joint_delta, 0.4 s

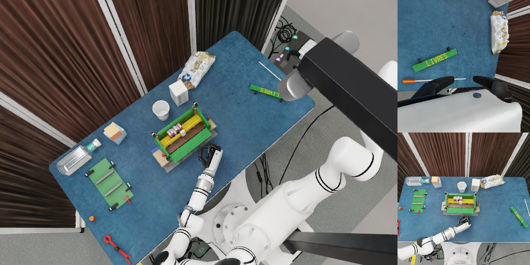R joints 22 -49 -12 -85 -81 88 17, 379 -465 278, 44 28 -85, 86 16 49, 30, tips -9 74 129, -9 126 135, -15 88 81, -33 87 76, -52 92 73. L joints -30 -115 -23 -68 -44 -39 -89, 383 -9 82, 95 -1 -31, -1 -100 -1, 0, tips -7 89 131, -5 112 139, 6 89 89, 23 90 84, 42 97 82. Camera 139 207 1201, 26 -21 -94, -64 -77 0

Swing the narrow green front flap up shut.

R500500500500500500500505t500501500i500500500 L470471499569504469475500t500499500i500500500m500500500l500500500
